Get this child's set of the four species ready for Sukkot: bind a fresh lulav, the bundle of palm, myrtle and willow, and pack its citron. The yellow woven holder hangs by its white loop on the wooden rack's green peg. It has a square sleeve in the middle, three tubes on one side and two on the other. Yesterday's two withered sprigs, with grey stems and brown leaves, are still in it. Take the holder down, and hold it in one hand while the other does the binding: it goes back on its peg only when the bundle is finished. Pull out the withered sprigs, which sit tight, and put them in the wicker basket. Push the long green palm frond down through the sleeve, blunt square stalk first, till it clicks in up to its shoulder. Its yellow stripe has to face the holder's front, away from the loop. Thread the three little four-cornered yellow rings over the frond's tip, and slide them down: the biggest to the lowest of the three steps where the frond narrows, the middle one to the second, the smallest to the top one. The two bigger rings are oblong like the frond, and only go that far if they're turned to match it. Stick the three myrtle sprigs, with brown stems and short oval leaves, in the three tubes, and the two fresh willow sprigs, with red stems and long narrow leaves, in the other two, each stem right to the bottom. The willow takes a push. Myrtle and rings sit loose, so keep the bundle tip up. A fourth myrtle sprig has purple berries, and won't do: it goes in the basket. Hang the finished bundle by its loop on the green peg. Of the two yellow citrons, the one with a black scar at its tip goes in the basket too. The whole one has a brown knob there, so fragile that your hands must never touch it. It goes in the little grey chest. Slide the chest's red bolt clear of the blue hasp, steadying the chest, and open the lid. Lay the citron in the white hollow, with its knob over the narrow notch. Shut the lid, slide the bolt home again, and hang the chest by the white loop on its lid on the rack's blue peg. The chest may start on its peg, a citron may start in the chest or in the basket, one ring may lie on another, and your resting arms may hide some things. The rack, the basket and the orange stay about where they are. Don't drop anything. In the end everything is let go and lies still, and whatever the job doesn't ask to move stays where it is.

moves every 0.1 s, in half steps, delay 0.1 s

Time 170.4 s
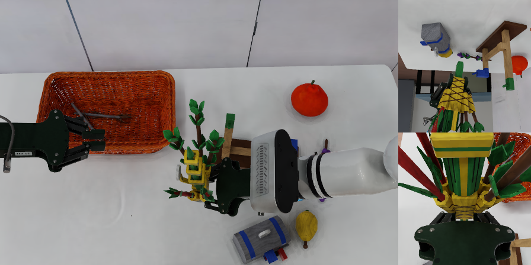C560 R500647308427566515506484599024e599561273 L466620317593531518481499598013e406554273

R507510518498536500490
R505512516496538500490
R503512516496538500490
R501512510496536500490
R503514510496536500490
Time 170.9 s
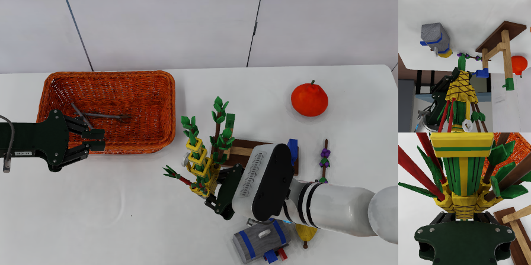C560 R504652312438568539543489589024e591556280 L466620317593531518481499598013e406554273

R502516508496538502490
R504518508496538502490
R506522504494538502490e443526521
R504520504494538502490e437526521
R498516508496534500490
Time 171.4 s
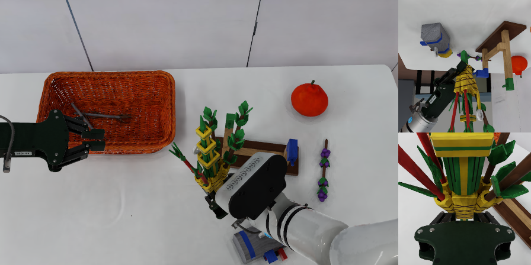C560 R507656315452570554571494571024e582562284 L466620317593531518481499598013e406554273

R498518506496536502490
R504520508496538500490
R506520504494538500490
R524536497488546503490e525682372
R532544494484554505490e467618412
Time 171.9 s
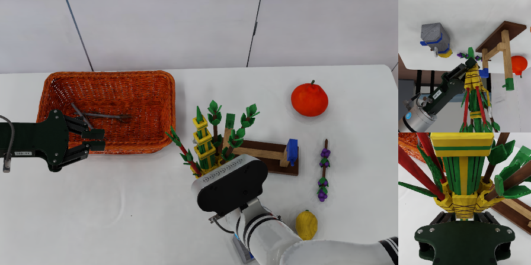C560 R505658319469569566587493549024e580585276 L466620317593531518481499598013e406554273

R516534497490546503490
R498520502496538504490
R502518506498538502490e432546462
R502516508498538502490e430542460
R502520506496536504490
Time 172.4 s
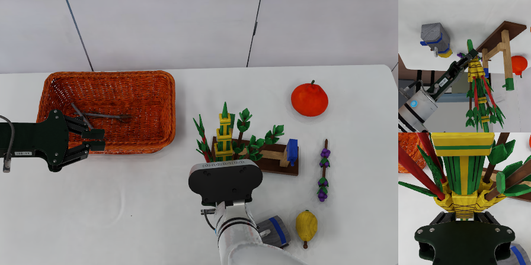C560 R512666320498574568600498506024e567605262 L466620317593531518481499598013e406554273

R501520512496530502490
R499508510500516500490
R495502512
R499502518
R501502520e496504494
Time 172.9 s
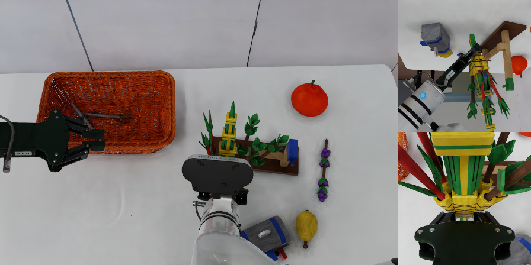C560 R513670322508575565599499489024e558607259 L466620317593531518481499598013e406554273

R503502518e496504492
R501504514
R501504514
R501502516
R499500510
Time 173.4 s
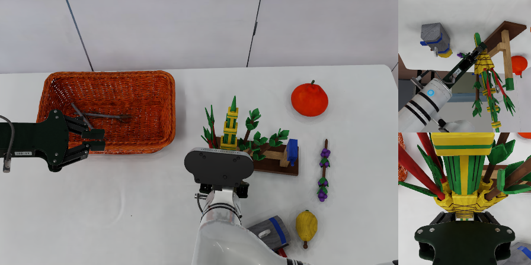C560 R514672326508575565599499488024e557608258 L466620317593531518481499598013e406554273

R500498506
R500496504
R500496504
R500496504
R500496504
R500498504
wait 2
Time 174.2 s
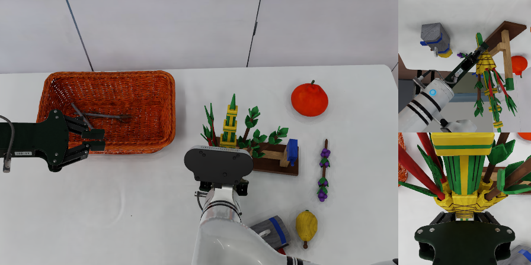C560 R514672327508575566599499489024e557608258 L466620317593531518481499598013e406554273

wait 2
R500502508502502500490
R499506514504504500490
R497508516506502500490
R495508514506500500490
R499508514506500500490
R501508514506500500490
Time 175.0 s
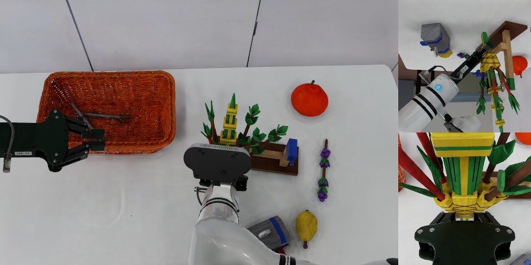C560 R514673330510572568599499487024e556608259 L466620317593531518481499598013e406554273

R500504508
R502504508504500498490
R503506510506500500490
R500504508
R502506508504500500490
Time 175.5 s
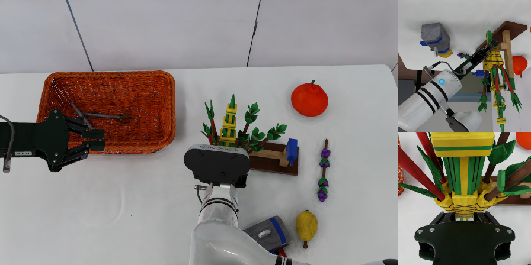C560 R514674333510569572599499487024e555608258 L466620317593531518481499598013e406554273

R503508510506500498490
R502508506
R500504500
R498504496
R500504496
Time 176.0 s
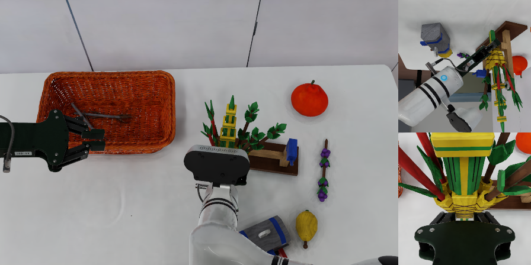C560 R514675335510566574599499487024e554607259 L466620317593531518481499598013e406554273

hold
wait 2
R500502498500502500520
R500502498500502500520
R502500500500500500518
R498498500
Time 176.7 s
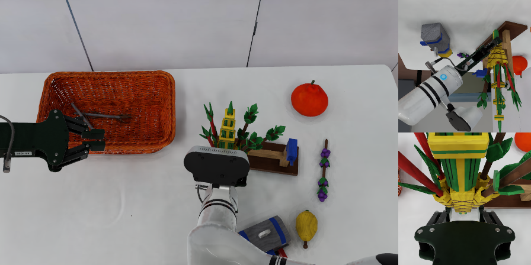C560 R514676335511566574599499486041e554607260 L466620317593531518481499598013e406554273

hold
hold
hold
R497490486500492500500
R494482470500484500500
R500484466500480500500
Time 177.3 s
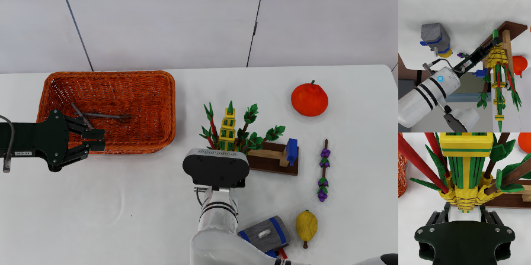C560 R513674333507566575600499491043e557607260 L466620317593531518481499598013e406554273

R504484470500478500500
R504484470500472500500
R502484468500466500500
R535484472498476500500
R567482478494486500500
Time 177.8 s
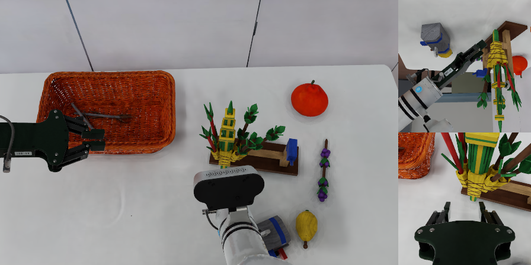C560 R511669324488566574599500516043e573605259 L466620317593531518481499598013e406554273

R567486484494492498500
R568490490494498500476e569478474
R570492492494502502476e566478470
R584494493492508502484
R554496497496506500500
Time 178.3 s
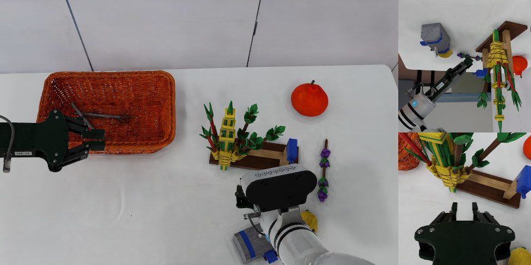C560 R527666321483570570598502521021e591598256 L466620317593531518481499598013e406554273

R552494499496506500500
R560492497492506502500
R582492500490510501500
R554496499494506500500
R550500505492508500500
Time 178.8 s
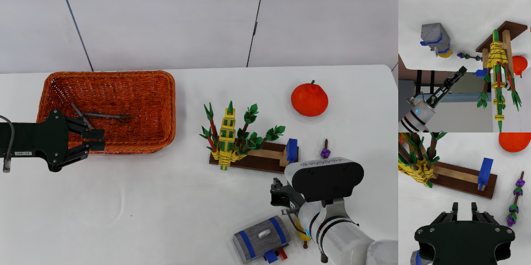C560 R542665320487574566599504515020e601588255 L466620317593531518481499598013e406554273

R561502509490510503500
R549494517492506496500e429310676
R550480533494504492500e354296682
R549478553488508493500e282310650
R572486570481518491500e285344596
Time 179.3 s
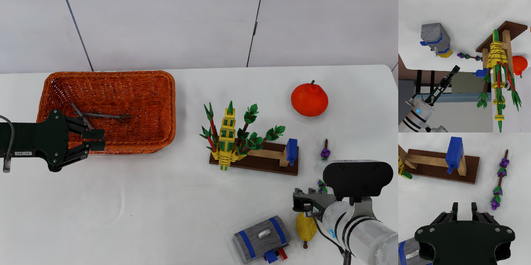C560 R553669317490581558599509504020e592562277 L466620317593531518481499598013e406554273

R554482569489512491500e340398549
R534488570487512491500e383440518
R521516547478516497500
R509514526484508497500
R513516519486508497500
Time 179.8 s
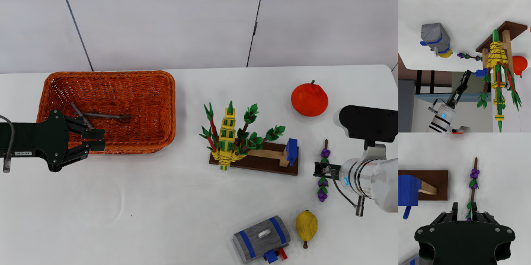C560 R565670329501589546599505488020e563543288 L466620317593531518481499598013e406554273

R519524517482512499500
R519520525486512499500
R513516509490510499500
R508520498494504498500
R502522496
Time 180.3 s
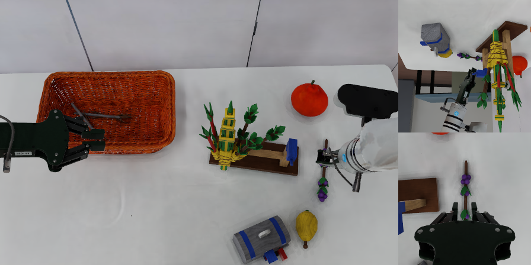C560 R569674334507593536598501479020e559546289 L466620317593531518481499598013e406554273

R502522496
R500520496496502500500
R500518498
R500518498
R502520496
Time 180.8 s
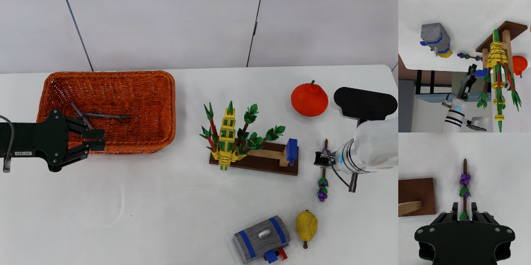C560 R569678335507594534598500479020e559550289 L466620317593531518481499598013e406554273

R502514496
R500508494
R500504496
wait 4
R498506500
R498512502
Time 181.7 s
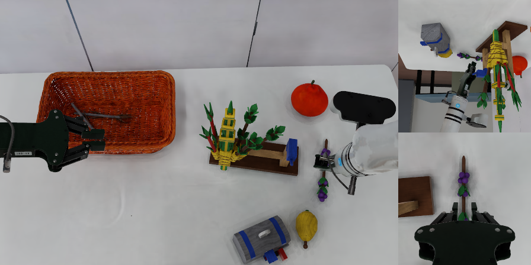C560 R569681335507594534598500479020e559552289 L466620317593531518481499598013e406554273

R500510500
R500512498498502500500
R500514502
R500512500
R504512498
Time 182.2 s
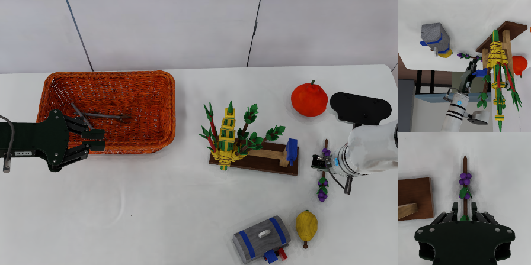C560 R569683335507594533598500478020e559555289 L466620317593531518481499598013e406554273

R502512500
R502510500
R502512498
R504514500
R504512498
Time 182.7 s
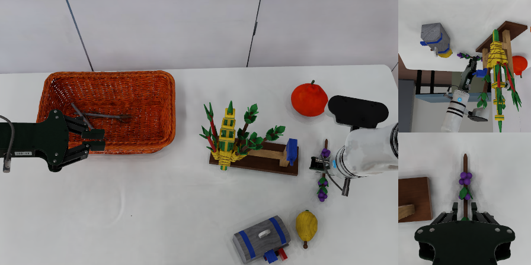C560 R569686336507594533598500478020e559557289 L466620317593531518481499598013e406554273

R502512498
R502514498
R502510498
R504506496
R502502500
